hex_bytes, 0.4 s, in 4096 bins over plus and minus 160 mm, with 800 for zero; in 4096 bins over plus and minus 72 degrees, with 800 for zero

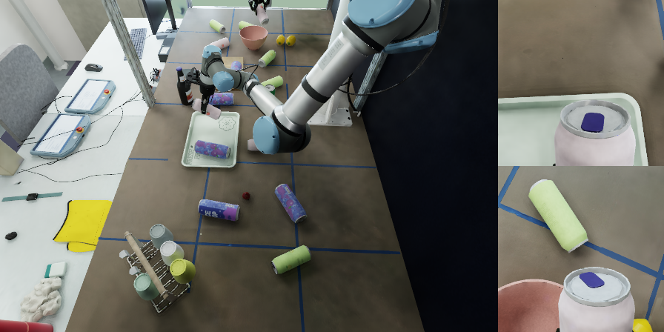R 71 807 1787, 12 98 18, 93 -18 33, 58. L -230 892 968, -25 97 1, 7 1 100, 58. Camera 1009, 0 82 57, 100 1 0

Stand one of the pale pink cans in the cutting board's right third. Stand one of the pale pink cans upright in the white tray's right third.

6474896DB916A3D6B0CA98F186E7D2850A5978BCD9
